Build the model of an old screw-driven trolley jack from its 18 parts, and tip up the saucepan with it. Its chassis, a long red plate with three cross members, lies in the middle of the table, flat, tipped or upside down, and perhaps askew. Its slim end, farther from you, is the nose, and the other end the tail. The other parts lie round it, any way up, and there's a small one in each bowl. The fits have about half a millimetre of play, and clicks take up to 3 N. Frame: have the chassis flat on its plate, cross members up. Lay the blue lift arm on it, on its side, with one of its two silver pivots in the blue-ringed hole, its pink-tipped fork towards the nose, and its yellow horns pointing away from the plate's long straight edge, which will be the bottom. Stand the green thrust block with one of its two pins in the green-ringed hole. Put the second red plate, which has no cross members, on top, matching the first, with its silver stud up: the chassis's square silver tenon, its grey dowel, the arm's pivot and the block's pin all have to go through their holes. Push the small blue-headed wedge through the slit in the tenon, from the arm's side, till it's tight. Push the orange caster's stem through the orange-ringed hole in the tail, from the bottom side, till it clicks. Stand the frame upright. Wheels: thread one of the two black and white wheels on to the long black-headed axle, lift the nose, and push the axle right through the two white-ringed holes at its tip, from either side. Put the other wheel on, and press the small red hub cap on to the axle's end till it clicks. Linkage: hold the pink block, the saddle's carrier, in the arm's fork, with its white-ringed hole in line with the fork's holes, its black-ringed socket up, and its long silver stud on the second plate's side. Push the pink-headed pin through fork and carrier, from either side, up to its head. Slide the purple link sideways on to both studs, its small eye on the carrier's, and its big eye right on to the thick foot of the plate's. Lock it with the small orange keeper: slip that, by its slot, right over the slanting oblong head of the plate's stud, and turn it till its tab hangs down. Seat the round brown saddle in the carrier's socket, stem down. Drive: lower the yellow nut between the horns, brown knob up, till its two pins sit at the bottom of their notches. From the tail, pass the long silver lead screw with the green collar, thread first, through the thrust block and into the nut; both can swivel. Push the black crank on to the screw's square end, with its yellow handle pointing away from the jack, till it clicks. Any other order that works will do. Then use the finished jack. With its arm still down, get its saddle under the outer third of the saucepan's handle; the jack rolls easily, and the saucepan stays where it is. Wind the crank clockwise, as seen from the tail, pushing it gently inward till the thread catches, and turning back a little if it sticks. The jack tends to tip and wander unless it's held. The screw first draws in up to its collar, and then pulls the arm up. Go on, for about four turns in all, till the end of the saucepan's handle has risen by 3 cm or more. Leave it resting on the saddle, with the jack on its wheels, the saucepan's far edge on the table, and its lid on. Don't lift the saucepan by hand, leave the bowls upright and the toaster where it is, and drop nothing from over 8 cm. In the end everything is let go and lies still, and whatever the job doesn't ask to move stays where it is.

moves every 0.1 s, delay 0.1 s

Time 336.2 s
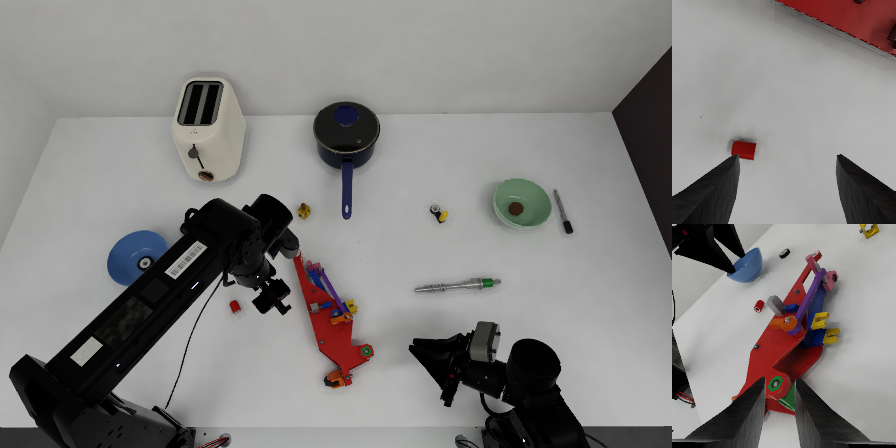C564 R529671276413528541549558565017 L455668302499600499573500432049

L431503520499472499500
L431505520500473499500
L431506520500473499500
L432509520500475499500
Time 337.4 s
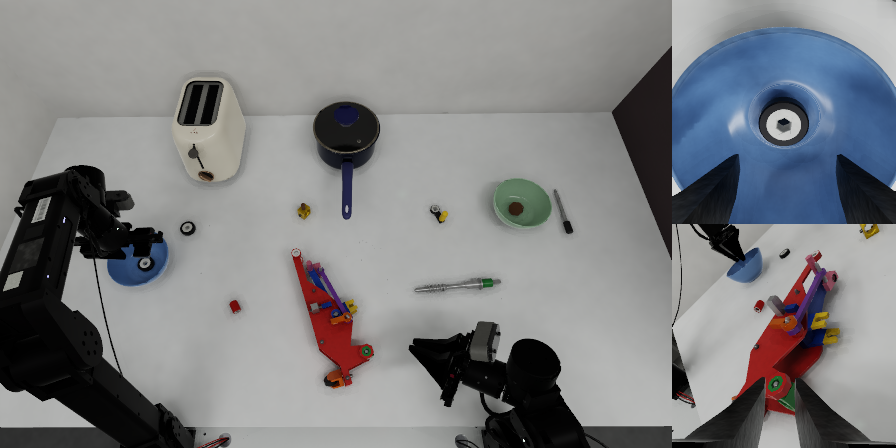C564 R529671276413528541549558565017 L392683321500600498600500504049

L501504501
L501502500
L501501499
L502501499
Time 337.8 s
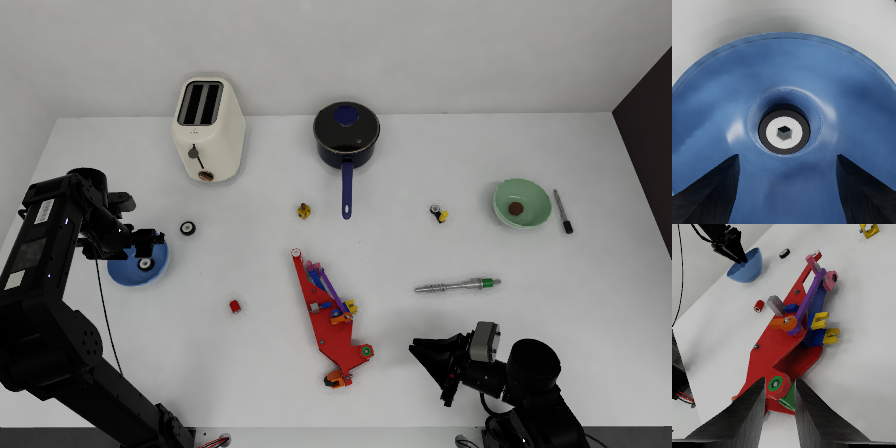C564 R529671276413528541549558565017 L392685321500600499600500504049

L501502499
L501501499
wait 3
L499503500501502500500
L499506500502504500500
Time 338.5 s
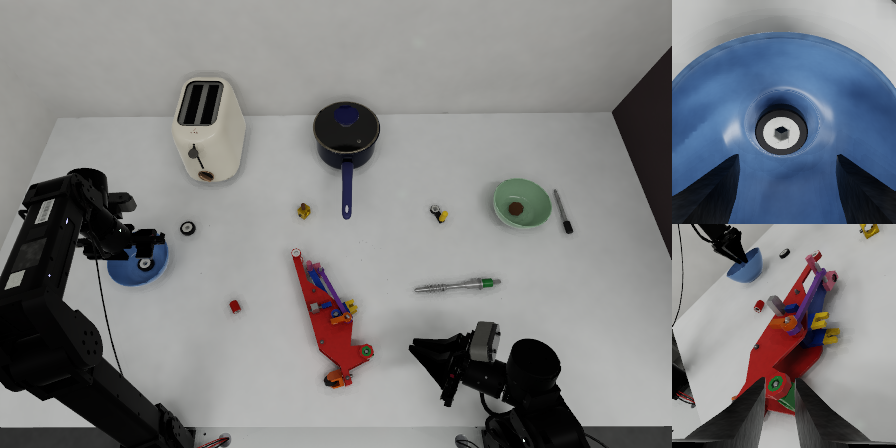C564 R529671276413528541549558565017 L392685321501600498600499503049

L498510502503507501500
L497510504505508501500
L497508504505507501500
L497505504504504501500
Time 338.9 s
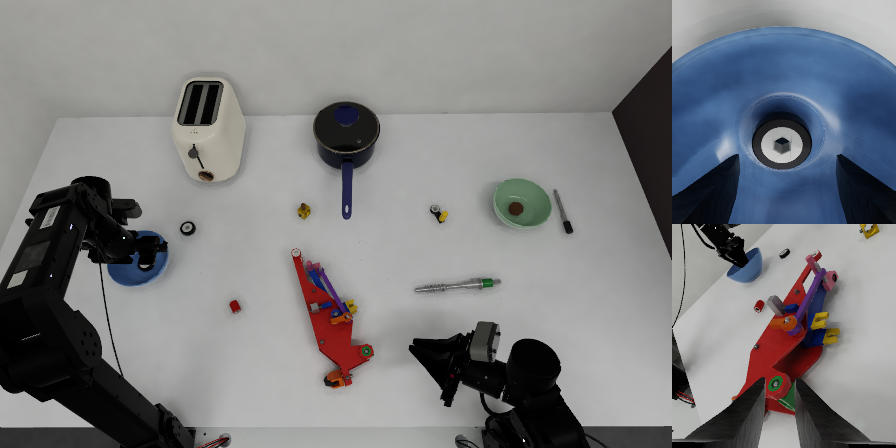C564 R529671276413528541549558565017 L392690320501600500600499496049

L499505504503501501500
L499505503
L500504503
L500503503
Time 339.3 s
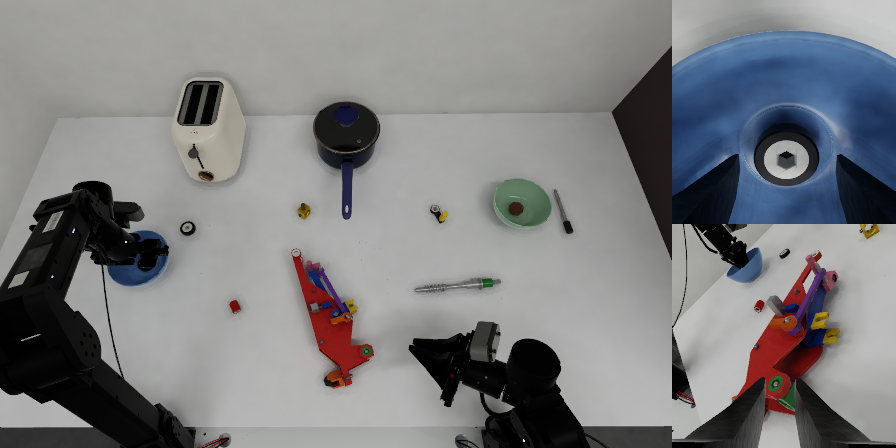C564 R529671276413528541549558565017 L391693321500600503600500494049

L500503502
L500503502
L500502502
L500501502500500500460
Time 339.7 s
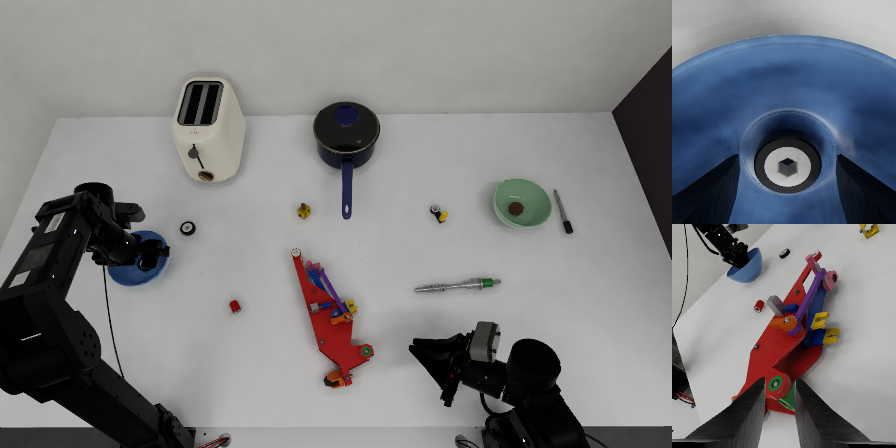C564 R529671276413528541549558565017 L391694321500600503600500494049

L500500501500500500460
L500499501500500500465
L500499501500500500468
L500499501501500500468
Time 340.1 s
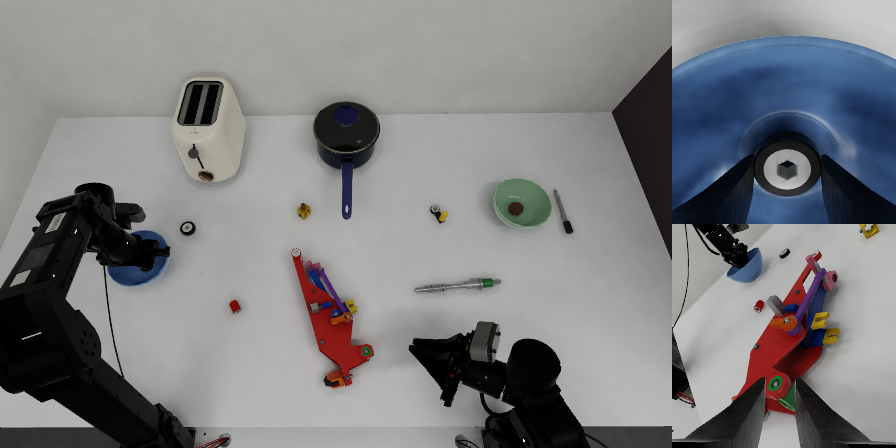C564 R529671276413528541549558565017 L391694321500600503600500494034

L500499501501500500468
hold
hold
hold
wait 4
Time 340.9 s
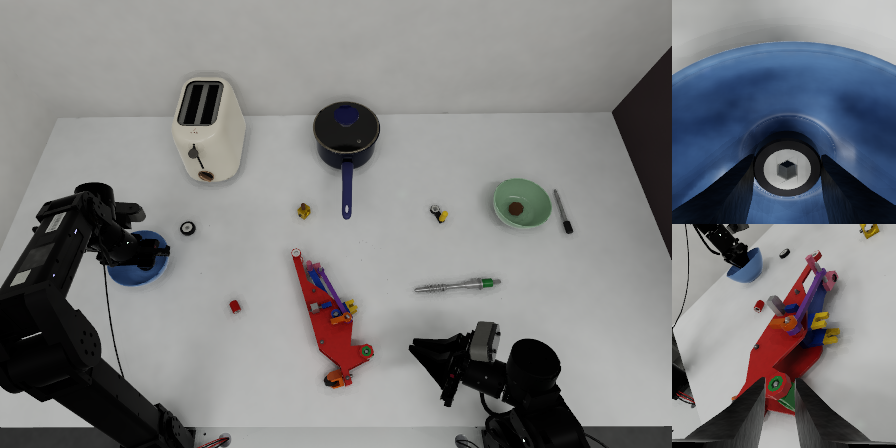C564 R529671276413528541549558565017 L391694321501600503600500494034

R495499506504498498500 L500491500
R490499512508495496500 L500483500
R483497522521493490500 L500471500
R479495528532492485500 L500464499
R477493532541493482500 L515463498499506500490
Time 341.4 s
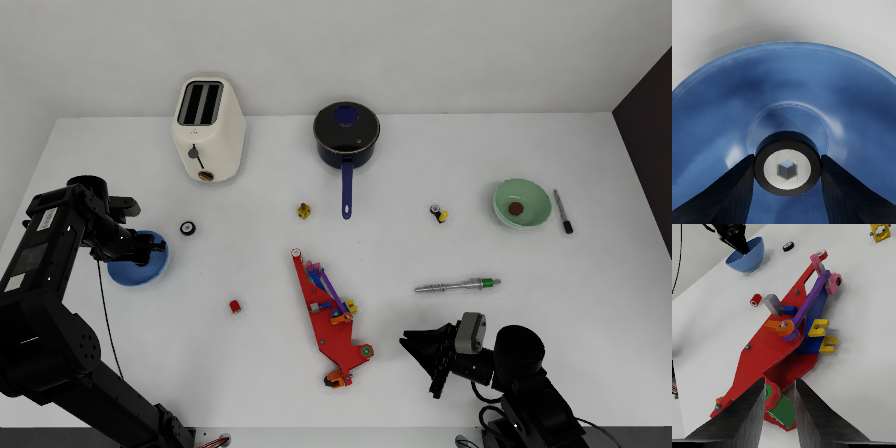C564 R524673280413531537548545575017 L391687322500600504600500494034

R478493533545494480500 L530464497498513500490
R478493534546495479500 L553472498497522500490
R478493533546496478500 L567478499497528501490
R479494532540498480500 L573485499498531501490
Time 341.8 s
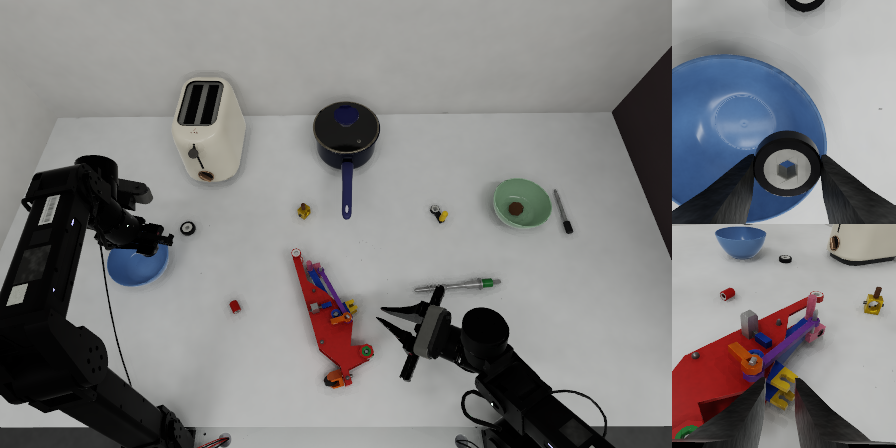C564 R515672291416531545543488589017 L405674322501600503597500474033

R480494531534500483500 L573488499499532501490
R485495524523500489500 L572492500499531501490
R489495518514501493500 L572495500499531502490
R494497510507501497500 L573500500498530502490
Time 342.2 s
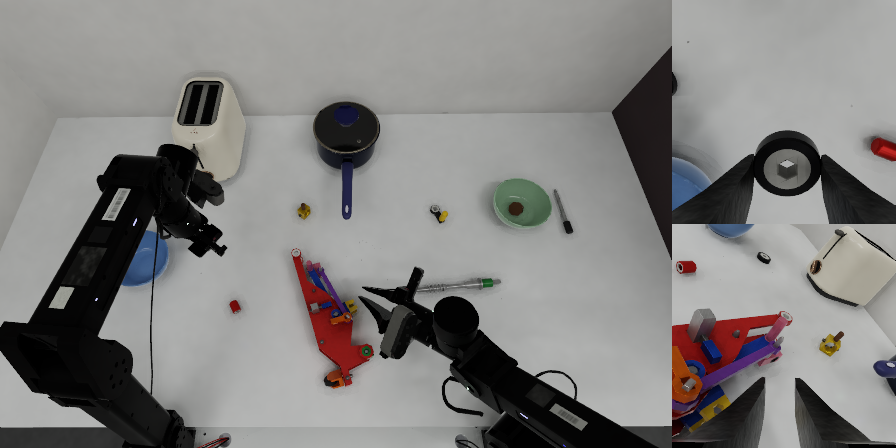C564 R508671301421529554535448578017 L435670323502600502577500436033

R498499504503501499500 L572503500498530502490
L569507500499528502490
L567511501499526502490
L549519501499520502490
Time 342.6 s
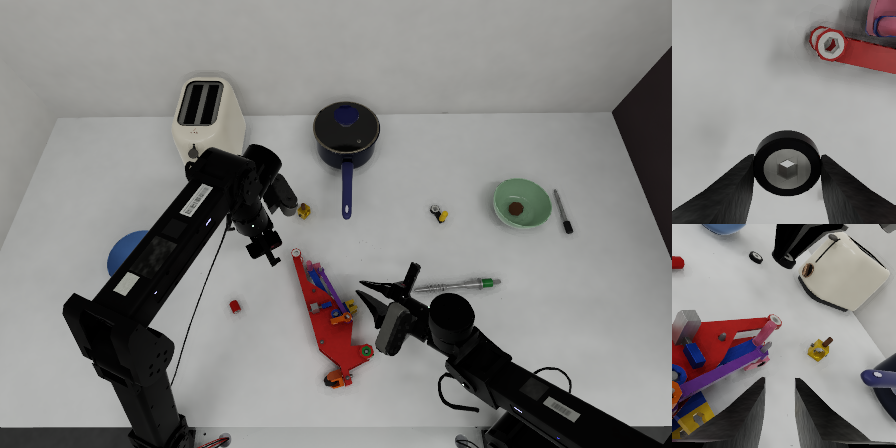C564 R507670303421527556534444576017 L467672324501600501543500410033

L533526500499514502490
L514523502500507501490
L505520502
L501512502
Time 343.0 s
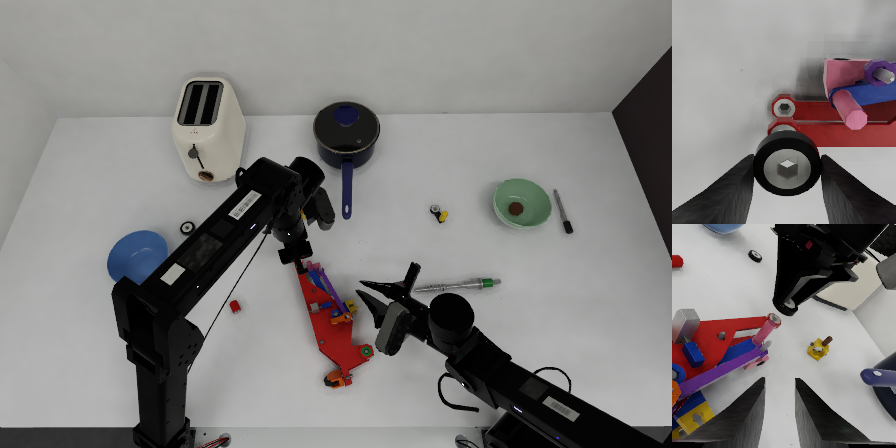C564 R507670303422527556534444576017 L475679324501600500532500405033

L500505502
L500502501
L499502500
L499502500
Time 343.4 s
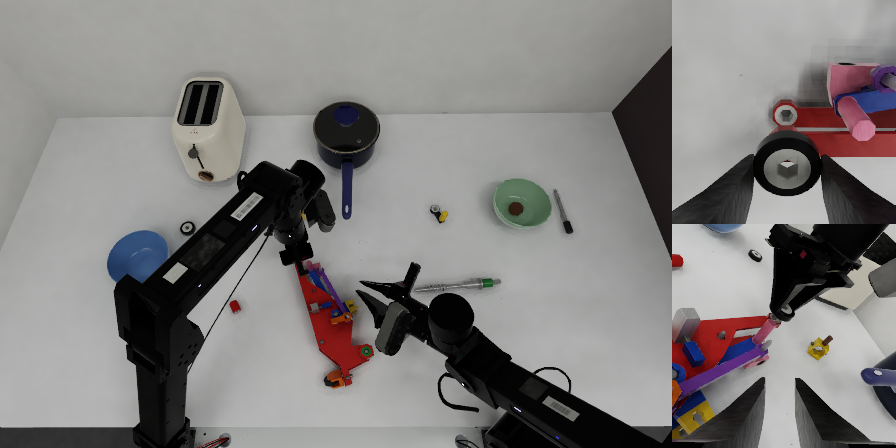C564 R507671303422528556534444576017 L475681324501600500531500405033

L499502500
L499502500
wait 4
L500502500
L501504500
L501505500500500499490
L501504500
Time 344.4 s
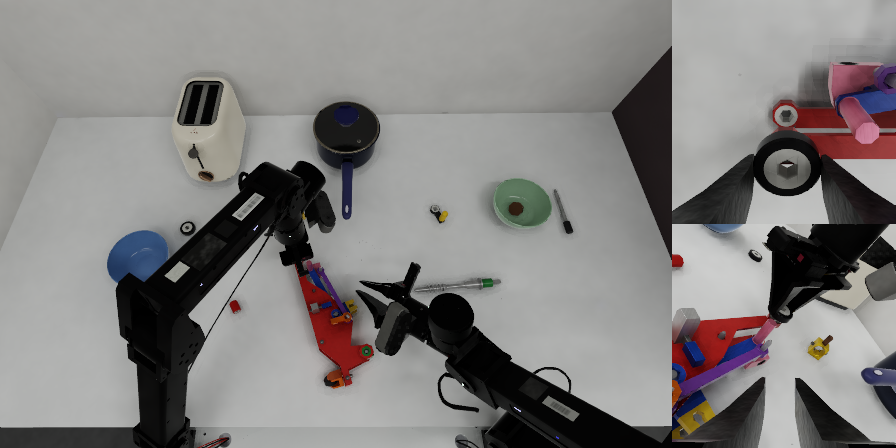C564 R507671303422528556534444576017 L475682324500600500531500405033

L501503500
hold
L502500500
L502501500
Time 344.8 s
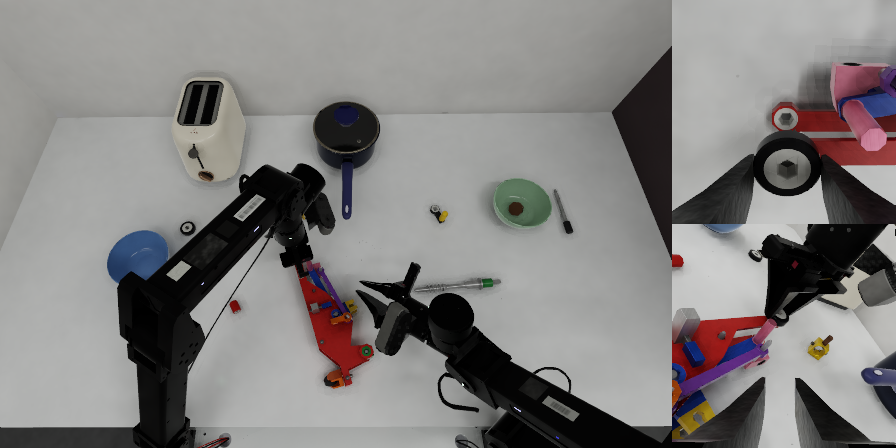C564 R507671303422528556534444576017 L475684324500600500531500405033

hold
hold
hold
hold
hold
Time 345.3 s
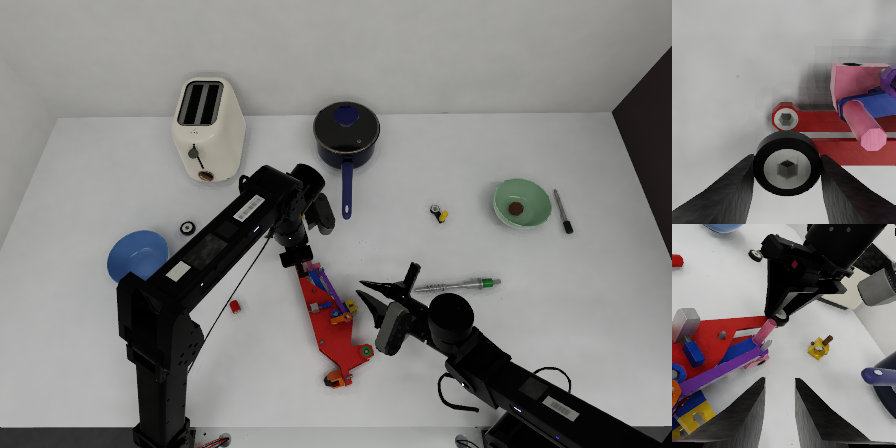C564 R507671303422528556534444576017 L475684324500600500531500405033

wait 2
L501500500500501499514
L501500500500501499513
L501500500500500499511
L498498500
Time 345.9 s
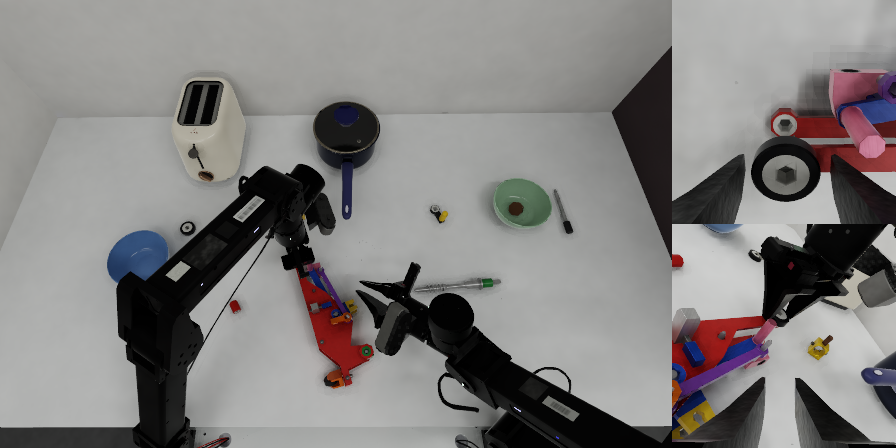C564 R507671303422528556534444576017 L476684324502600500531499405045

L498499500
L498499500
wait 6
R509501503499502500513 L500493500
R518502506499505499513 L500488500
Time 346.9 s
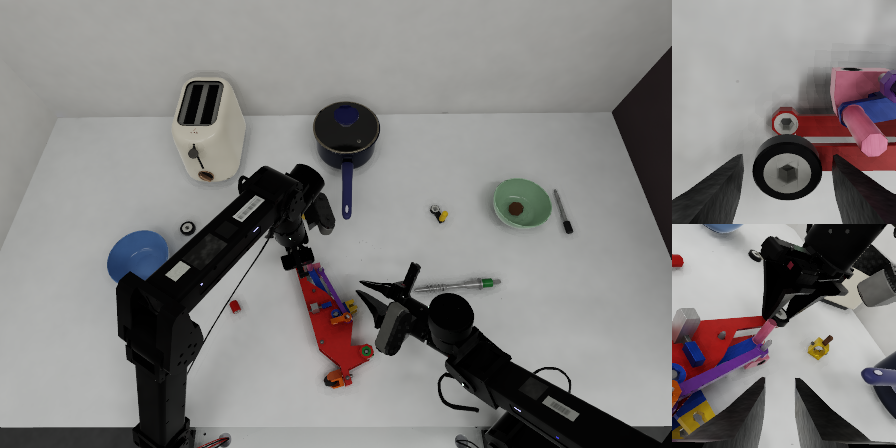C564 R507671303422528556535445576022 L475683324502600500531499405045

R538504512496512498508 L498474499500497496500
R555506516494517498500 L496463497500494492500
R568508519491522498500 L490463492500485480500
R571509519489524498500 L485471488500478470500
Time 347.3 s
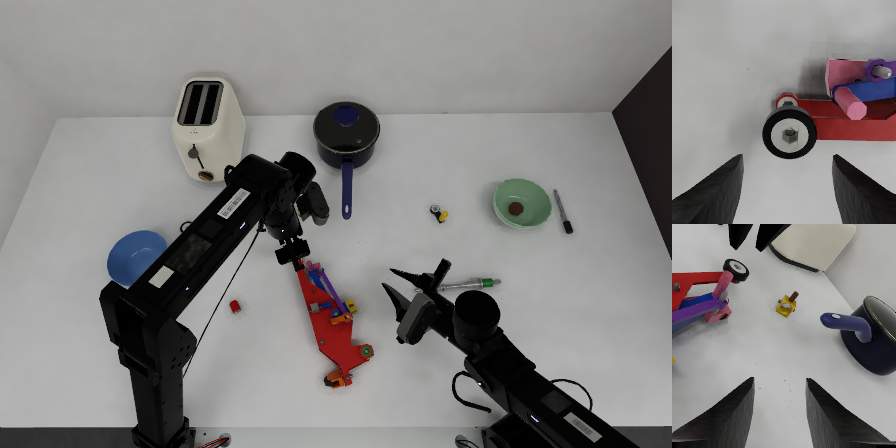C564 R524671309434531569548447570029 L473674323509600501537498407045

R573509518488526499500 L482481488500475465500
R573508518488526501500 L484486491502476465500
R573505519488525502500 L483488490504478465500
R572504519488525504500 L479488489506478465500
